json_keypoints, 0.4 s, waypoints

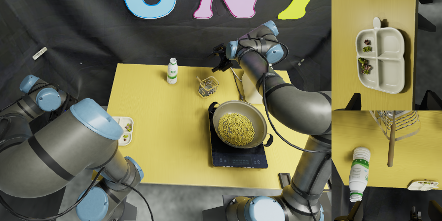R 679 -156 242, -13 74 -66, -99 -17 0, 87. L 396 427 136, 1 -50 -87, -2 87 -50, 87. Camera -37 54 986, 50 1 -87, 5 -100 2
{"right": {"points": [695.2, -245.1, 321.6, 732.1, -147.2, 242.1, 626.6, -165.6, 242.6]}, "left": {"points": [395.1, 486.4, 240.0, 395.4, 473.0, 109.2, 397.3, 380.1, 162.7]}}

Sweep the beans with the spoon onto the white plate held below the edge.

{"done": true}
